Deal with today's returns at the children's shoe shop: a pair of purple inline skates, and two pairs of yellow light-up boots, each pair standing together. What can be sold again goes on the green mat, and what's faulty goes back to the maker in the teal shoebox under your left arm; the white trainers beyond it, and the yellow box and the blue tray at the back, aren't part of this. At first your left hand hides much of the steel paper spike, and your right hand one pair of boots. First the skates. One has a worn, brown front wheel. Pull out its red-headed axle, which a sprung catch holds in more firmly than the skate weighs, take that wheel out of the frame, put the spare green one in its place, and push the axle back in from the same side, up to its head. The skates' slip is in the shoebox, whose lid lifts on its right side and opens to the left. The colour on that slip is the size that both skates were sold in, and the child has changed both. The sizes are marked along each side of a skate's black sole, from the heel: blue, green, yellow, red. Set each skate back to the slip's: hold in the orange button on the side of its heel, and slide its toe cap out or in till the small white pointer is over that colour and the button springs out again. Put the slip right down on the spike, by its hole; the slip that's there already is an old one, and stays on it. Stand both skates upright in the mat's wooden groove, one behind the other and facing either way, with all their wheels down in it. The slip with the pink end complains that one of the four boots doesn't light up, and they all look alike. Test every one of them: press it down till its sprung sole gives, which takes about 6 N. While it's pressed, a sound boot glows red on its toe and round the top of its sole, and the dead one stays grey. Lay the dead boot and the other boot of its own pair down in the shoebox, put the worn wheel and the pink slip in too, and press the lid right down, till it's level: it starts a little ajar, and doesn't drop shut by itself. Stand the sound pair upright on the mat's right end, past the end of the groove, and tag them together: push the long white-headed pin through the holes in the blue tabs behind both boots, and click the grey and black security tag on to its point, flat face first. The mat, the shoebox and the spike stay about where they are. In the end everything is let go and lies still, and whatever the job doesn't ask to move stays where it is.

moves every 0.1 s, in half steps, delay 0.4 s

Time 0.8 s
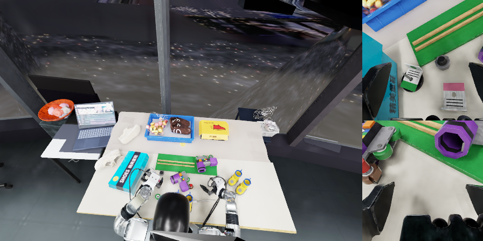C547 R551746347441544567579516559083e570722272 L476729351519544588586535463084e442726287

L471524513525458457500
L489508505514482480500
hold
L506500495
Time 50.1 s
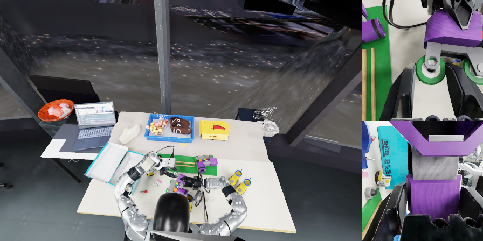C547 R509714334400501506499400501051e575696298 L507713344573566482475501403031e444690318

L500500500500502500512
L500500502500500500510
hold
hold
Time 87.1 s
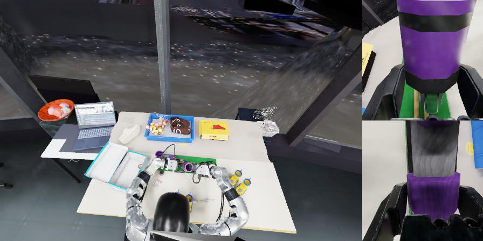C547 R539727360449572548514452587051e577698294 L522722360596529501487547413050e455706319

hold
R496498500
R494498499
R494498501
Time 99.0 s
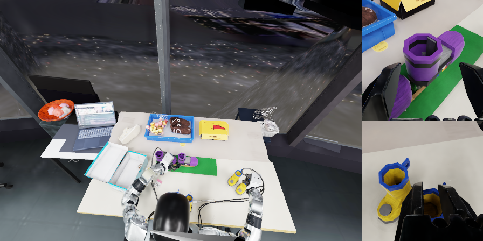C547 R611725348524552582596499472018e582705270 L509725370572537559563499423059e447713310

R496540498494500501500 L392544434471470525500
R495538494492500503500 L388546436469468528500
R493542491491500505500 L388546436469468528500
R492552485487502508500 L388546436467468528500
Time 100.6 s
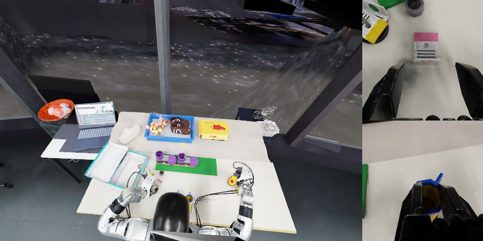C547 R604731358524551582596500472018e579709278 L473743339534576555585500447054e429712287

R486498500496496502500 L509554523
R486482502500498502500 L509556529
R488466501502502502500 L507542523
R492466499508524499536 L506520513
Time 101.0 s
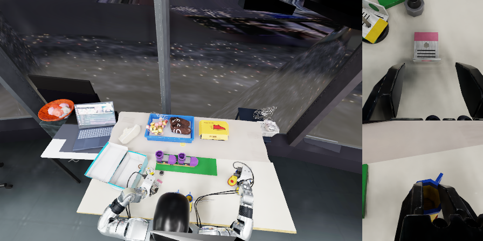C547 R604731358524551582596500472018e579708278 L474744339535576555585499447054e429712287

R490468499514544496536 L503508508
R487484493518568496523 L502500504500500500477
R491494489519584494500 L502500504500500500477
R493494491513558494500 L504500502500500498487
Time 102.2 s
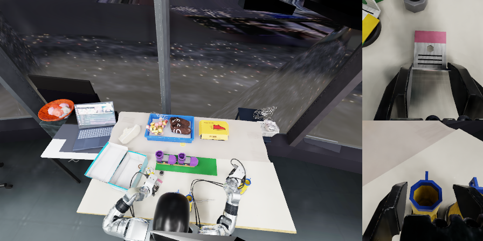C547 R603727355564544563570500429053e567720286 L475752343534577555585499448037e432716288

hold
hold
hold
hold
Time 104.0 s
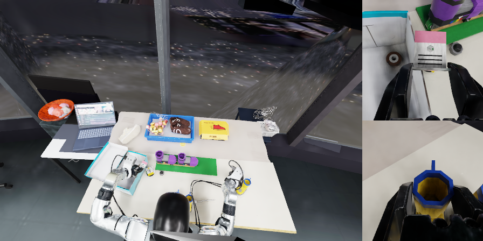C547 R603734357564542564571501429041e566723284 L450725360545566559587482454037e425697292

R502504498 L507592477479502506500
R500504498 L512574481478508500500
L505540491486504500500
L500518496494502501500
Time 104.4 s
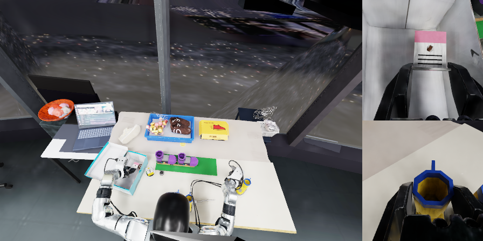C547 R603734357564542564571501429041e566723284 L439737362540570559591478464037e426699293

L498498502500500500514
L500494504502500498511
L501492506504500498507
L501492508
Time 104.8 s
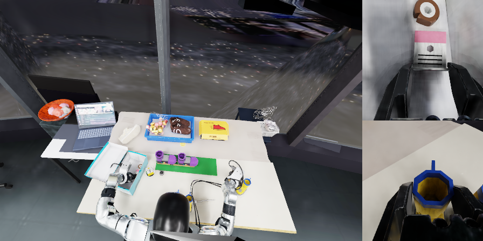C547 R603734357564542564571501429041e566723284 L440750358541577549590475465037e427703295

L501492508
L501494506
L502496504
hold
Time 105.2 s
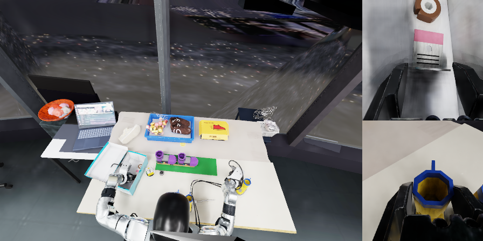C547 R603734357564542564571501429041e566723284 L440750358541578548590474465048e427703295

hold
hold
hold
L495450513520502502500
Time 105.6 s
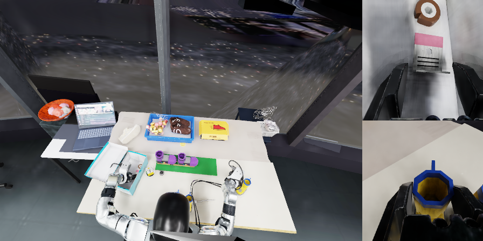C547 R603734357564542564571501429041e566723284 L440749359541577549590474465048e427703294

L489400527540502501500
L503372528544514493500
L521368528539526488500
L563404505525538487470
L595436485517544488470
L625460468511550489482
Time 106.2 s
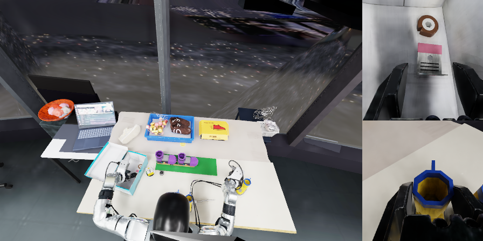C547 R603734357564542564571501429041e566723284 L438741361541571557590480461048e426701292

L637466462509550491500
L640480452505548493500
L639492444504544496500
L634502435502538496500
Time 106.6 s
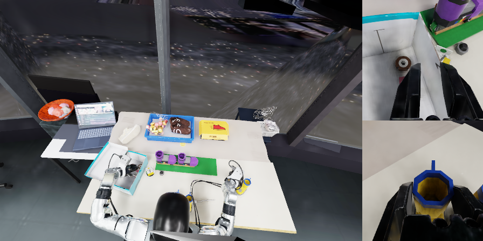C547 R603734357564542564571501429041e566723284 L450725362558558557577482439019e425698292

L633506431502534498500
L631508427502534500500
L631508427502534500500
L626514421502536502500
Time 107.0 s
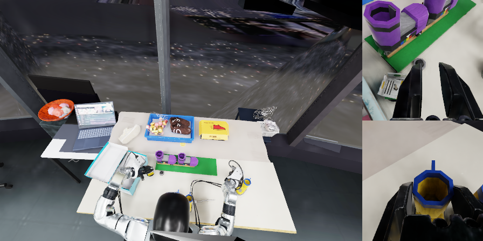C547 R603734357564542564571501429041e566723284 L474721355574553541557483419018e427701295

L621518416502536504500
L612522403507542507500
L605522394511546509500
L598524388513550511500
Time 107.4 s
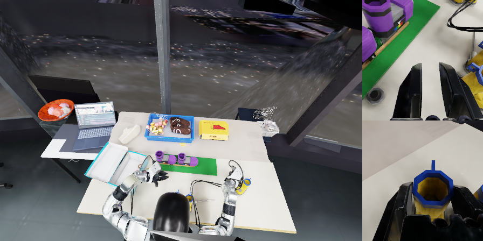C547 R603734357564542564571501429041e566723284 L497720344582549528539486409018e432707301

L596524389515552510500
L560524427509534509500
L524520463505514508500
L501516492501502506500
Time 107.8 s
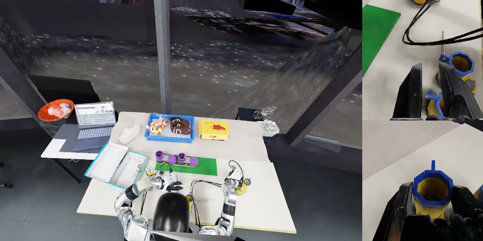C547 R603734357564542564571501429041e566723284 L518721329587549509514493401018e442711308

L501508494
L501506494
L502504496
L500504498
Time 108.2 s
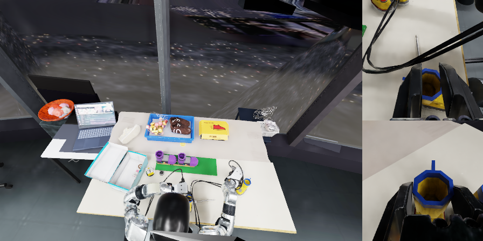C547 R603734357564542564571501429041e566723284 L527723318585552497497499400018e450713313

hold
hold
hold
hold
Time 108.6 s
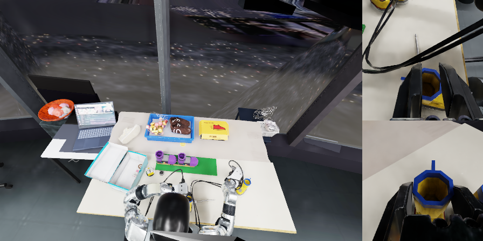C547 R603734357564542564571501429041e566723284 L527724317585552497497499400018e451713313

hold
L500514500
L502530502
L498540502498498502500
L496538502498498504500
L492534503497496506500
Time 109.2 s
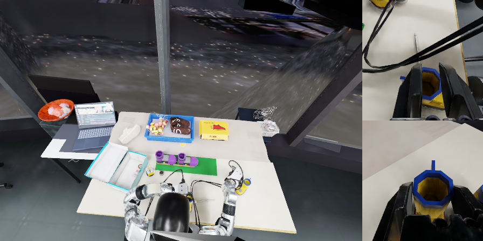C547 R603734357564542564571501429041e566723284 L527725317585553496496499400018e451713313

L490530503497496508500
L488528501495496511500
L486526502495498511500
L488522501495498509500
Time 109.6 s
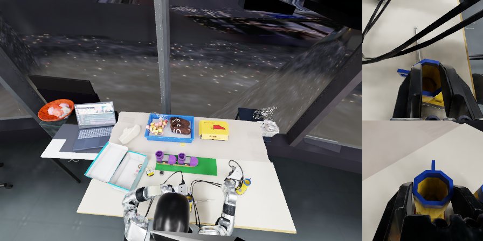C547 R603734357564542564571501429041e566723284 L527730318585553497497498400018e449715311

L488522499497498508500
L488522499497496510500
L488522499497496510500
L488522501497496510500
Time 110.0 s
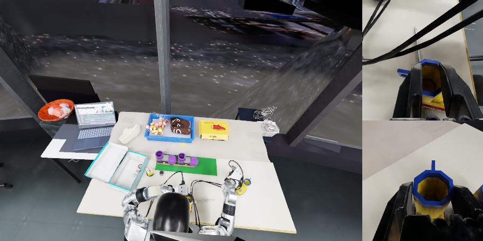C547 R603734357564542564571501429041e566723284 L528730318585553496497498400018e449715310

L488522501495496511500
L494502499499498506500
L500482496500500500500
L492468497
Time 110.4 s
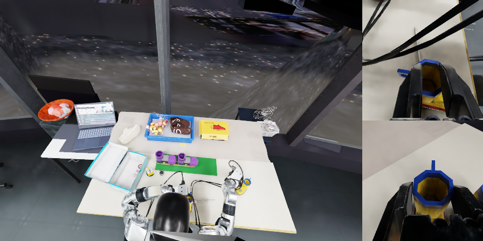C547 R603734357564542564571501429041e566723284 L528730318585552496497498400018e449715310

L482460498502502498500
L450464504
L415480512
L419500511
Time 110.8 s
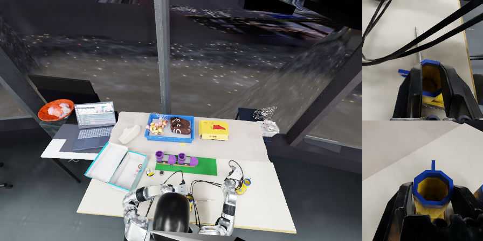C547 R603734357564542564571501429041e566723284 L527729318584554497498499400018e448715311

L439506509503502494500
L471518507504502496500
L485526510502500500500
L493528507498498504500
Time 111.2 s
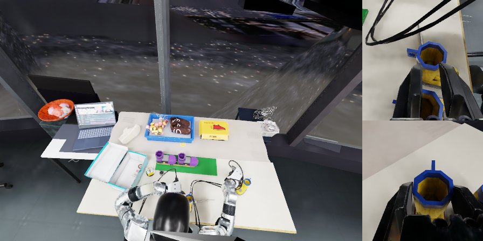C547 R603734357564542564571501429041e566723284 L516726320584555497498497400018e441711308

L490532503495496507500
L490526501495496507500
L490522499495496507500
L490518499495496507500
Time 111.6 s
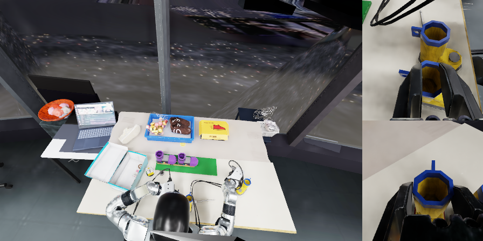C547 R603734357564542564571501429041e566723284 L511729321585553497497499400018e434710301

L490518499495496507500
L490518499495496507500
L490518499495496507500
L490518499495496507500
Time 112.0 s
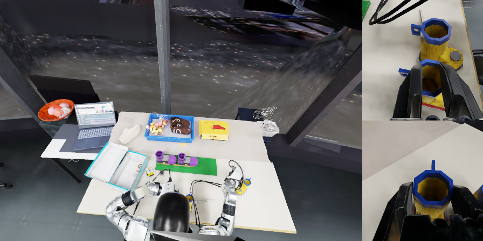C547 R603734357564542564571501429041e566723284 L511730321585553497497499400018e434710301

L490518499495496507500
R490480501502496500490 L496500496496498502500
R482460504502492500490 L501480494500502500500
R443450510506474499490 L500464500502498496500
R406442521514456498490 L497454508503494494500
R372428526522444498490 L486446540510482481540
R354426526522438498490 L474446571517470474540
R345424521522438500490 L471448598526456461528
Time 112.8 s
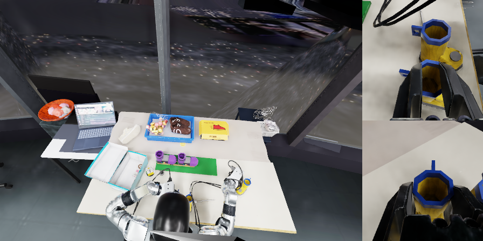C547 R601734355562545564573497431041e566723284 L511729321585553497497500400018e434710301

R343428516520436500490 L473446614533448454509
R342430510518436500490 L482450611539442449500
R342430508518436500490 L490454606541440449500
R339438500518434502490 L495470565528460467500
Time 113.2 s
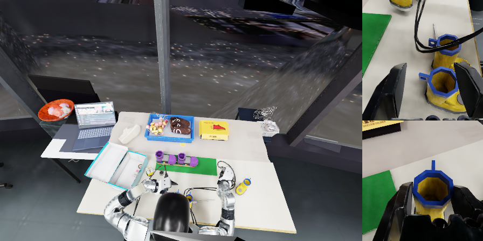C547 R581727357541541582590500456041e566723281 L508722328590543510509504400054e433711298

R338446492516430502490 L495486529515480486500
R337452486516428502490 L496498504504496500500
R337452484516428502490
R339454482517428504490
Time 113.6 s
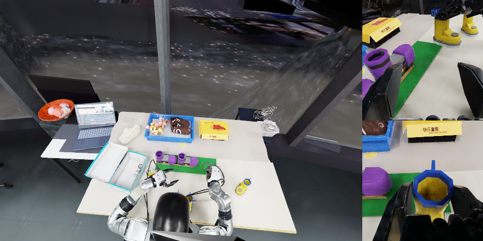C547 R556719358509536593600500491041e565723284 L506714346588511546544515411059e436719291

R341452480519428504490 L502500496
R396462488515454504490 L502500496
R451472497511480505490 L502500496
R489478505507496505490
